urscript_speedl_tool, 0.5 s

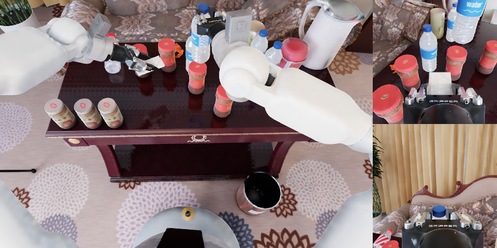R 45 394 595, -25 16 95, 97 2 25, 29. L -119 603 592, 66 67 34, 47 -1 -88, 50. Camera 764, 0 87 50, 100 0 0

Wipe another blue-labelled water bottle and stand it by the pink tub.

speedl(in_tool([-0.035, 0.129, -0.051, -0.20, 0.00, 0.05]), a=5) # right
rq_move(255) # right
speedl(in_tool([0.068, -0.005, -0.019, 0.04, 0.01, -0.02]), a=5) # left
rq_move(238) # left
